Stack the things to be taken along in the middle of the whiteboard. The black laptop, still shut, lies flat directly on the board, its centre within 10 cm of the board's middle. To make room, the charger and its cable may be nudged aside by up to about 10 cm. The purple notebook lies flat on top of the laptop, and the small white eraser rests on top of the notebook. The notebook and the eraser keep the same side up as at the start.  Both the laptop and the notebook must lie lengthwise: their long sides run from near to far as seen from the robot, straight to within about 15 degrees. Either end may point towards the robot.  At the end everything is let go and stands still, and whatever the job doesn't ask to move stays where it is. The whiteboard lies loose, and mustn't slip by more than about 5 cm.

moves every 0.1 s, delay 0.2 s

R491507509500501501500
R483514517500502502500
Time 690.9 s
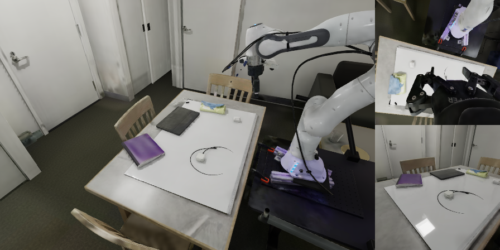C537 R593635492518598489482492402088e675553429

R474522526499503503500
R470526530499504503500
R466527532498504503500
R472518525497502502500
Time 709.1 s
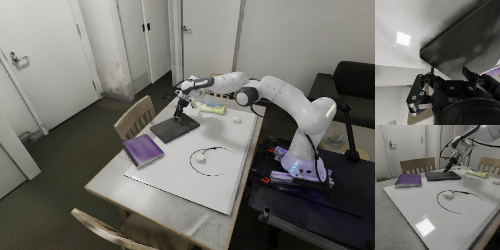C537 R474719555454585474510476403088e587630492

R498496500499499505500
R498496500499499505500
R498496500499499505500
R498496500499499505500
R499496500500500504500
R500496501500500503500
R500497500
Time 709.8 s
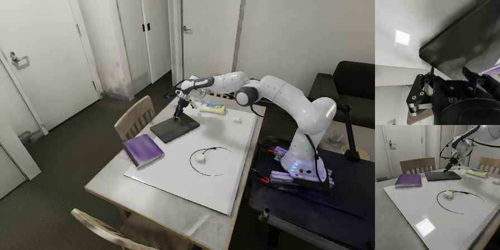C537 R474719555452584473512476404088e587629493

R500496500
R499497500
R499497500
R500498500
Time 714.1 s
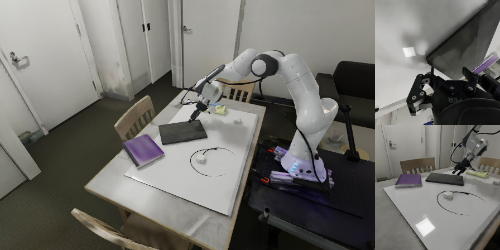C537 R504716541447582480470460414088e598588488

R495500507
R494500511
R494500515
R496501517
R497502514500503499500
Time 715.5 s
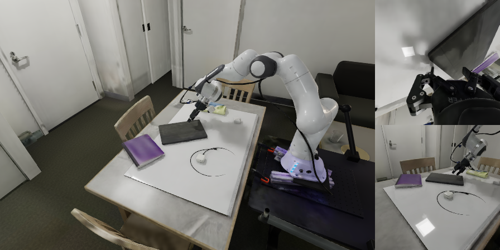C537 R502716543447582479471459413088e598590489

R501501500500503499500
R504502494499503498500
R506503489497502497500
R510503484497503497500
R513503482498504497500
R516502480499507497500
R520502477499509498500
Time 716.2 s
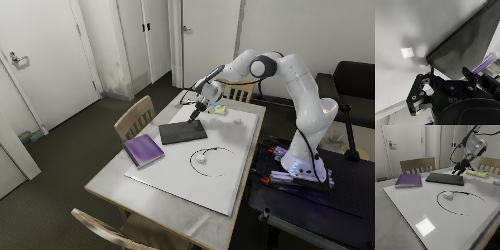C537 R503717541447582477472457414088e598589489

R524502473499511498500
R528502469499511498500
R531502466498510498500
R532502464498509498500
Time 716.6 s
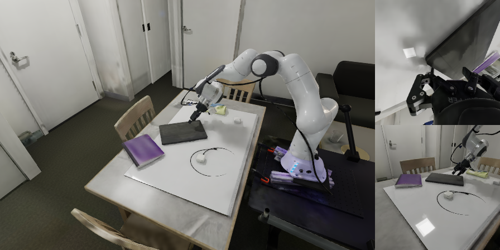C537 R505717539446582482465458416088e599587488

R533501464498509498500
R533502464498509497500
R533502463499509497500
R532502463499509497500
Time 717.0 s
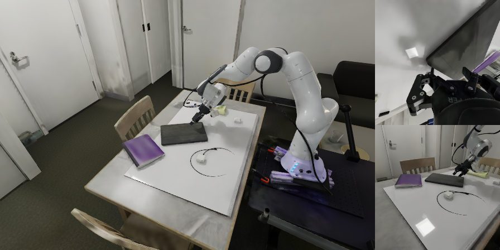C537 R509717534444582486458457420088e601582486

R532501463499509497500
R532502463498509497500
R532502463498509497500
R532503462499509497500
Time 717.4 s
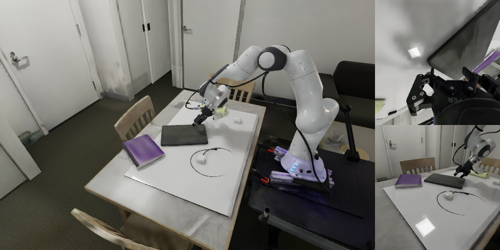C537 R513717529443582490452457423088e602579484

R527499478499507497500
R522496492499504497500
R519488499499503497500
R517479502499503497500
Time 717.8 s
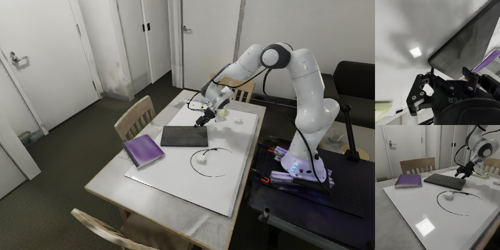C537 R516716525442581494448457426088e604576483

R515465502499503497500
R513454501499502497500
R514461499499502498500
R515473497500503498500
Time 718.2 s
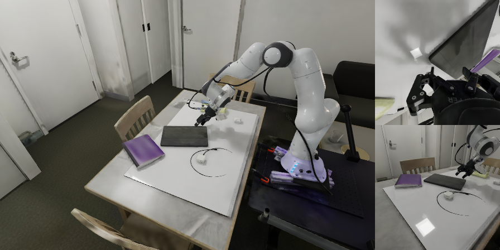C537 R516711527443582493448457427088e606573481

R515487496500503497500
R515496496500503497500
R513499497500503497500
R511498498500503497500
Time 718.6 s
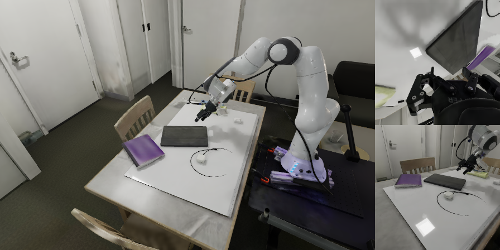C537 R517704527442581493448457427088e609569478

R510497499500503498500
R510496500500503498500
R510496500500503498500
R510496500500503498500
R510496499500503498500
R510496499500503498500
R509496499500502498500
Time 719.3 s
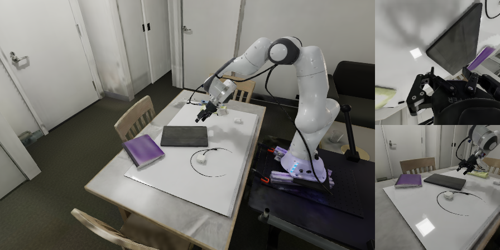C537 R518705526443582492447457427088e609569478

R507496499
R506497499
R506497499
R506497499
R506497499
R506497499
R505497498
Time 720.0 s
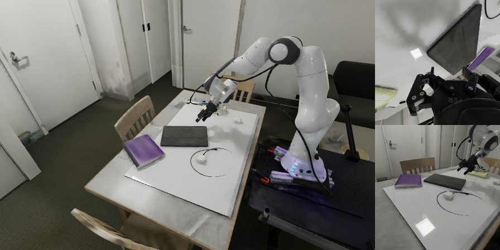C537 R519705526443582493447457427088e609568477

R504497498
R503498499
R502500500
hold
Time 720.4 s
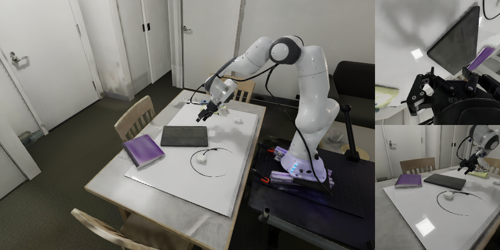C537 R519704526444582493446457428088e609568477

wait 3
R486501501504505496500
R472502501507509493500
R457502500511512490500
R446503500512514490500
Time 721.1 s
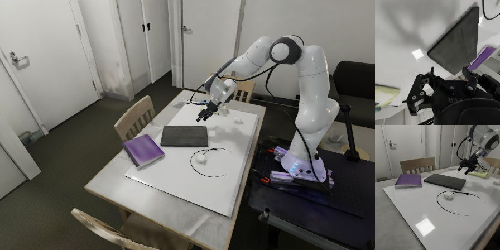C537 R519704526445584495443459429088e608568475

R450507502511513492500
R451511506511513492500
R452514511512514491500
R458513514511513491500
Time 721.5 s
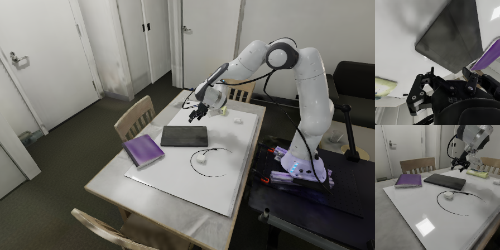C537 R507701523454589509432472432088e599570466

R453513511512513491500
R449513509512513490500
R453513511511511491500
R449513512513511491500
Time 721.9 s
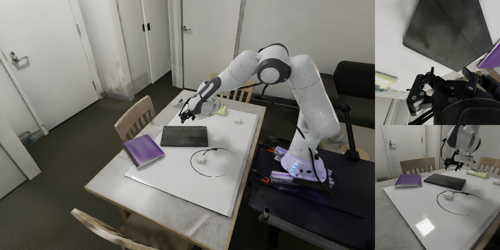C537 R496702523465591523421485441088e587576451

R447515512513511490500
R452515512512510490500
R448515511513510489500
R446517509514511489500
